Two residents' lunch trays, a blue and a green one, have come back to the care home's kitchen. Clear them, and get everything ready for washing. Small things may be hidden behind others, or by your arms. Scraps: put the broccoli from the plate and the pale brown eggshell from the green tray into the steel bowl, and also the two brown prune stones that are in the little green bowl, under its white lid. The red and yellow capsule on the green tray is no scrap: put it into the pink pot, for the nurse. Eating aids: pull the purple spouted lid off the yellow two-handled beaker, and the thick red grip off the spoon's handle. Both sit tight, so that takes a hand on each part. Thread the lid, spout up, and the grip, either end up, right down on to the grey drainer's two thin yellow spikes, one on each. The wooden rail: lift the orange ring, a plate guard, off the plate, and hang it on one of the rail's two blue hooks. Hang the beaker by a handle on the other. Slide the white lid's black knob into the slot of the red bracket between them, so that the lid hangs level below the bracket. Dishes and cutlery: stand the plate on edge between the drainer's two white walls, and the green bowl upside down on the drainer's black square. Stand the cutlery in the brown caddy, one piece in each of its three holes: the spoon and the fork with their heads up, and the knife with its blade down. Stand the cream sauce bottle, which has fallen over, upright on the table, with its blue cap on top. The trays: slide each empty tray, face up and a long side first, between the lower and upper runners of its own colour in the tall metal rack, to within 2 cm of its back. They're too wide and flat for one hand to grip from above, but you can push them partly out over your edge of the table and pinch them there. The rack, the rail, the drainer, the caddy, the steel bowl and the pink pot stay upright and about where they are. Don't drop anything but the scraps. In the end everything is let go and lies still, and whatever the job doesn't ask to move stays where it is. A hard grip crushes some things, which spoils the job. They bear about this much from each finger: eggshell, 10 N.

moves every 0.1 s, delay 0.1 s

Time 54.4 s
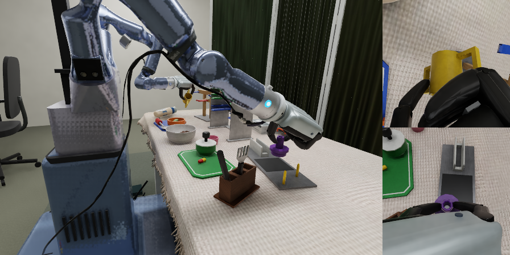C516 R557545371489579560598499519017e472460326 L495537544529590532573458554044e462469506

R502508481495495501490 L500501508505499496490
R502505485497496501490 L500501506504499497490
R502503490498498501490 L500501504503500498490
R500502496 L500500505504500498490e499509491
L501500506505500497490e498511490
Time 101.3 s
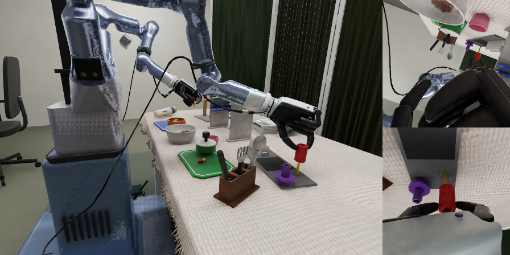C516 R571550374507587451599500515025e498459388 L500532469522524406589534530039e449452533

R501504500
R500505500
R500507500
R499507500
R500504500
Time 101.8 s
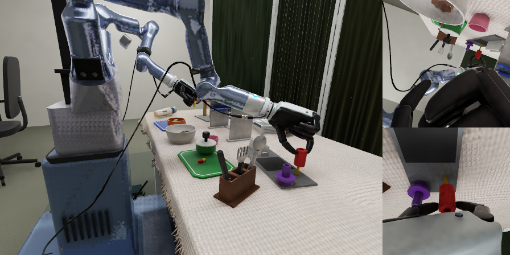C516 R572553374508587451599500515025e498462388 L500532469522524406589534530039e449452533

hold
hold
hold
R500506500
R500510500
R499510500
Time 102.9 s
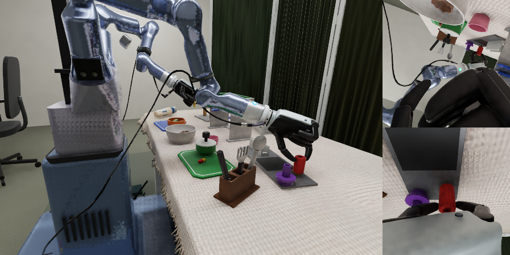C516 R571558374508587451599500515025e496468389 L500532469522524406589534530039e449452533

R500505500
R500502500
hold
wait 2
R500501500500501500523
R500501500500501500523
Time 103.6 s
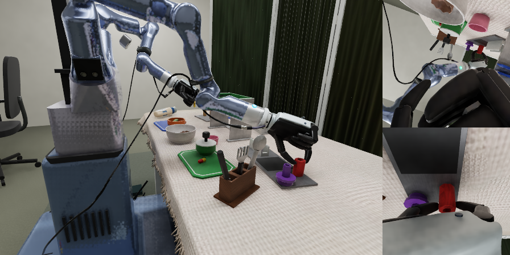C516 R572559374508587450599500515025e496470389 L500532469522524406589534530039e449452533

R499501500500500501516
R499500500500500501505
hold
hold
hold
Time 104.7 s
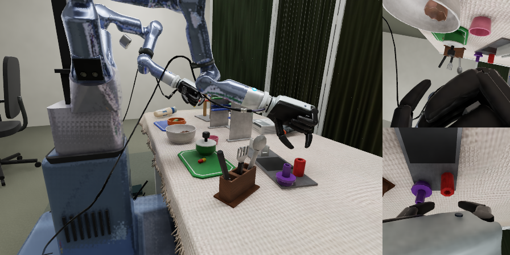C516 R571545377507587451599500514037e498455390 L502534460507542409597517516039e455453525

R499473500 L502502487507507496500
R500473500 L503502488507508495500
R499469500 L503503486509509494500
R500473500 L502502486507508495500
R499490501 L502503485508509495500
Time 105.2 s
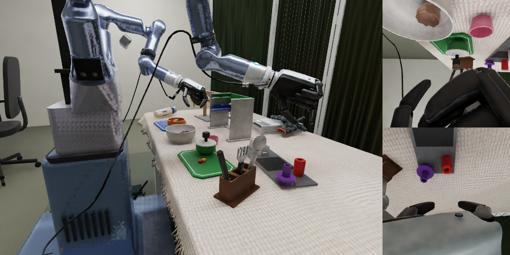C516 R572529377507587451599500514037e498442388 L503535453499554416600507503039e460454518

R498500500 L503504483511511494500
Re501501495 L503503478511512493500
L503504480511512493500
L503504480512512493500
L504504480512513493500
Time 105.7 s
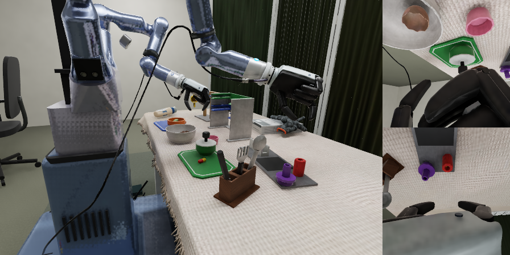C516 R571529377507587451599501514037e498440387 L505537444490571431598495482039e465453508

L503504479511513493500
L503504480512512493500
L502504479512512493500
L503504480512512493500
L503505480512512493500
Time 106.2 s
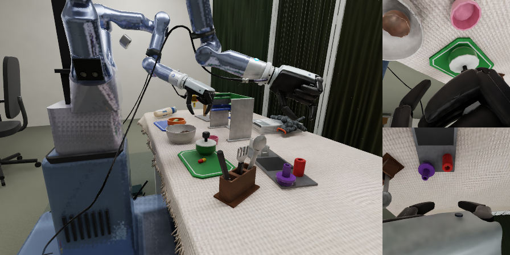C516 R571529377507587451599501514037e498440387 L508538434488586451590489458039e468450496

L503505480512513493500
L502505480512513494500
L502504480512512493500
L502504480512512493500
L502505481512512494500
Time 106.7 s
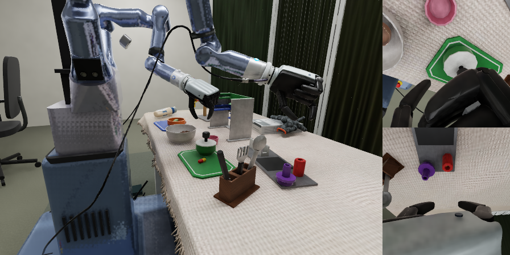C516 R571529377507587451599501514037e498440387 L510540424491596474577489437039e469447484

L502503489507507496500e499499490
L501503490506506497500e499500492
L501504488507507496500
L501502486507508496500
L499502493504504498500
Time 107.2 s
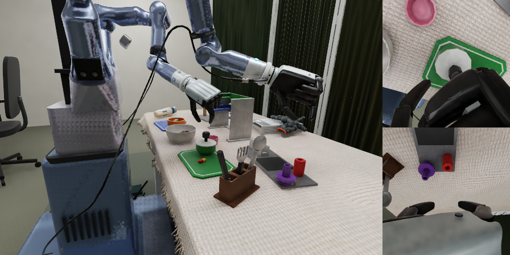C516 R571529377507587451599501514037e498440387 L511542417496599488566493425039e468446477

L500502495503503498500
L500503494504504498500
L501502493505505498500
L501502493504505498500
L500502493504505497500
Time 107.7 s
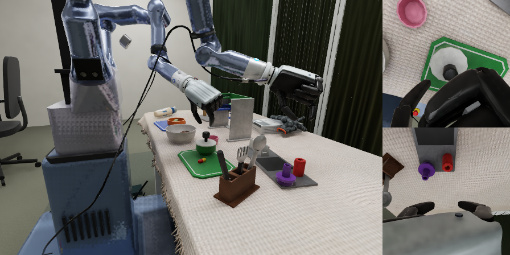C516 R571529377507587451599501514037e498440387 L512542414500600494561496421039e468445473

L500502494504504497500
L499501496502502499500
hold
hold
hold
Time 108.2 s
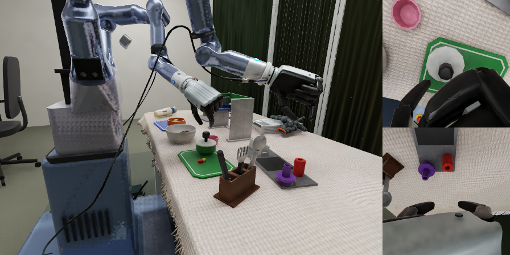C516 R571529377507587451599501514037e498440387 L512542413502600497558497419039e467446470

hold
L500508500
L500513500
L499514500
L499508500
L499507500
L500507499
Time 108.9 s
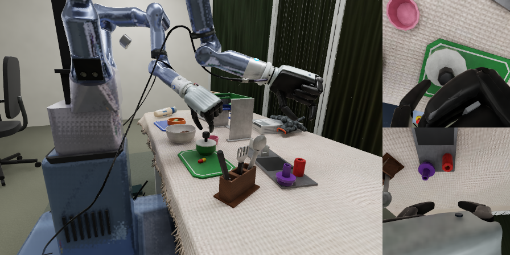C516 R571529377507587451599501514037e498440387 L512547413502600498558497419039e467450470

L500507499
L500507500
L499508500
L499508500
L499504500500500501460
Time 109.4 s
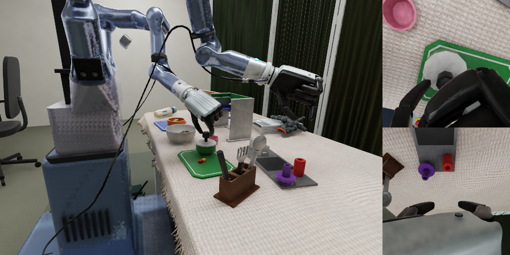C516 R571529377507587451599501514037e498440387 L512551413502600498558497419040e467453470

L500501500501500501460
L500500500500500500481
L500500500500500500481
L500500500500500500481
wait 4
L500482506500501500490
L500463512500502500490
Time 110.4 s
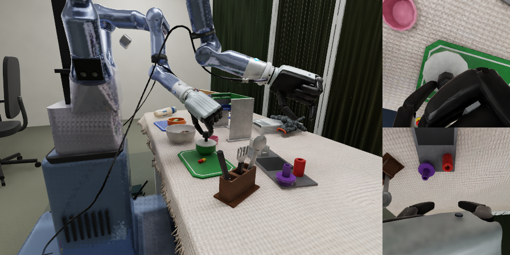C516 R571529377507587451599501514037e498440387 L511550414500600499557499418024e467451472

L504467522499504499490
L503482531499505499490
L500493538501505500490
L500494524500504499490
L500496524500503499490
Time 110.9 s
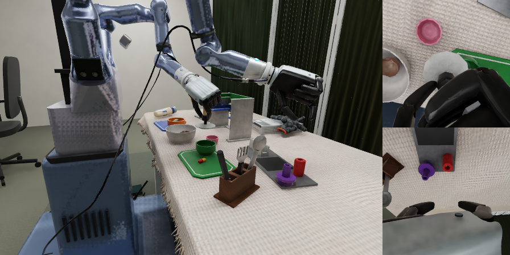C516 R571529377507587451599501514037e498440387 L512539427502600498551497414024e468441485

L497497530
L499497538501502500490
L499497524
L499498525
L496500530e495500527
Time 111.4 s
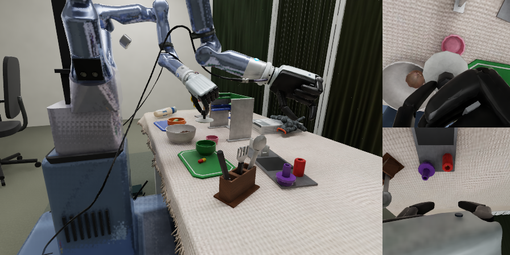C516 R571529377507587451599501514037e498440387 L511538441502600498548498412024e467439496

L497501538e494500530
L497500524
L497500524
L496501530499499500490
L497503539
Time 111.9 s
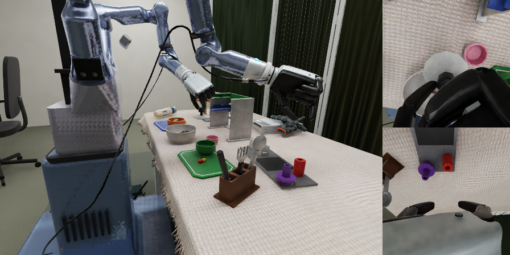C516 R571529377507587451599501514037e498440387 L510539457501600498549498413024e465438506

L498501525
L498501524500499500490
L497501530
L497503538501498499490
L498502525
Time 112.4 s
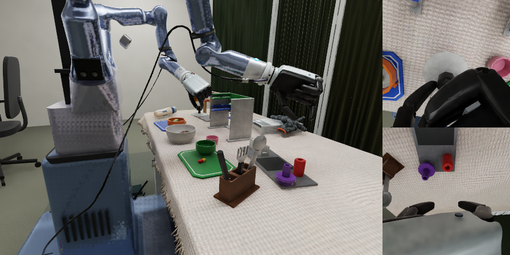C516 R571529377507587451599501514037e498440387 L508540473501600499551498414024e462439514

L497502524499498500490
L497502530499498500490
L496503538501497500490
L497501524
L497501524500498500490
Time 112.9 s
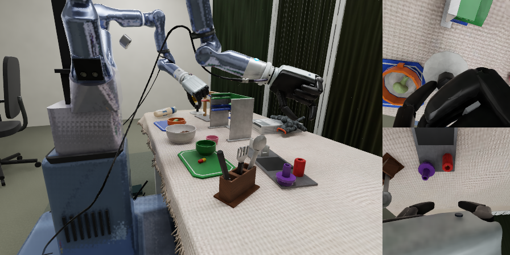C516 R571529377507587451599501514037e498440387 L507541487501600499554498416024e458441521

L497501530499497500490
L496502538500496500490
L497501525
L498500524500497500490
L497500530500496500490
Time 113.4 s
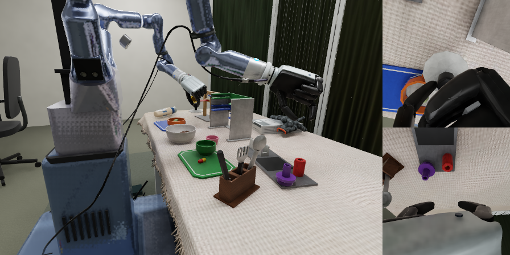C516 R571529377507587451599501514037e498440387 L505542502501600498559498419024e454444527

L496501538500495500490
L497500525500496499490
L499498524500495499490
L499496530499492500490
L499496536501491500490
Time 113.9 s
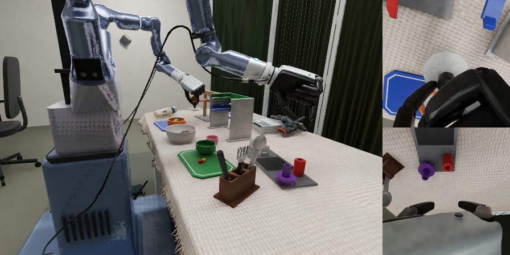C516 R571529377507587451599501514037e498440387 L504541516502600498566498425024e450445531

L499497525500494500490
L500497520500494500490
L500496519500493500490
L500496518500493500490
L499498515500495500490e492498507
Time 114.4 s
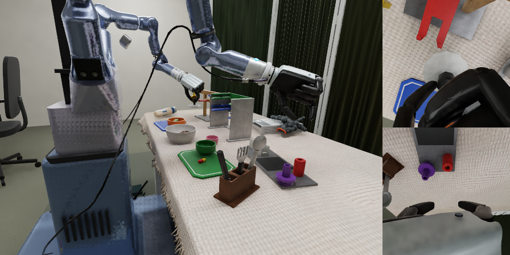C516 R571529377507587451599501514037e498440387 L505540528502600499574498433024e447444534

L499499512499496500490e493499506
L500498509500496500490
L501498507500497500490
L500498507499497500490
L500498508
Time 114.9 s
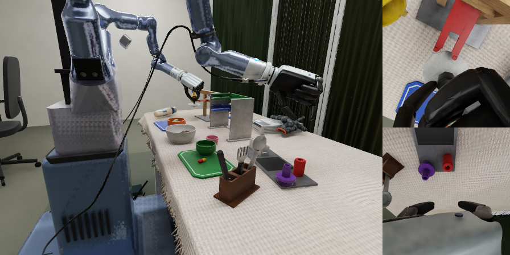C516 R571529377507587451599501514037e498440387 L504539532501600499578498438024e445444536

L500498508500497500490
L501498505
L500499502
hold
hold
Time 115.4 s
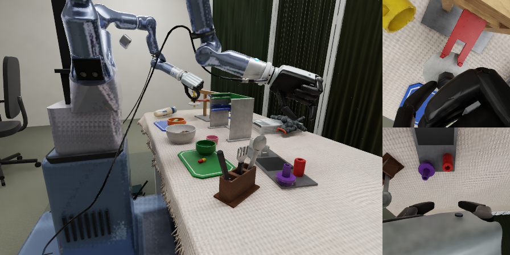C516 R571529377507587451599501514038e498440387 L505538535501600499580498440024e445444536

hold
L505499503
L511499506
L513499506
L511501505
L510501505
L509501505
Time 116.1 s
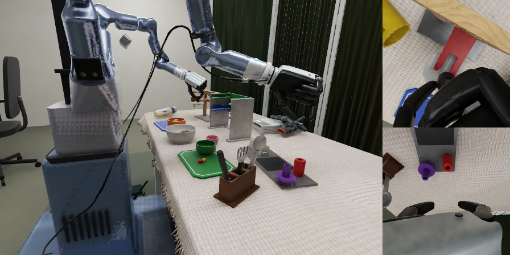C516 R571529377507587451599501514038e498440387 L510538537502600499580498440024e445446536

L506501503
L505501502
L505501503
L505501503
L503502502
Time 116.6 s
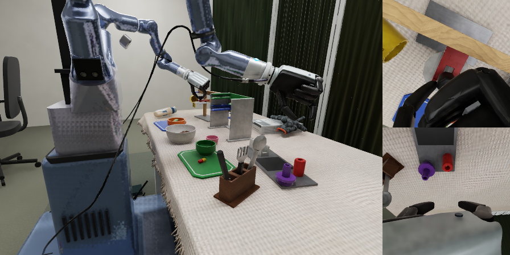C516 R571529377507587451599501514038e498440387 L514538539502600499580498440024e446448535

L501504501
L500505501
L499504500
L499502500
hold
